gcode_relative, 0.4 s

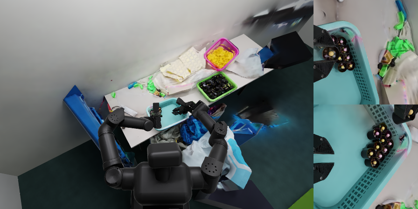R 612 -124 71, 20 59 -79, 95 -31 0, 17. L 559 39 139, 67 3 -74, 5 -100 0, 26. Camera -103 25 1388, 51 0 -86, 1 -100 0

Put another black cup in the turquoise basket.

T1 G91 G1 X0.0 Y0.0 Z0.0 A0.0 B0.0 C0.0 S16.5
T2 G91 G1 X15.0 Y-38.6 Z-16.2 A0.0 B0.3 C-4.3 S16.0
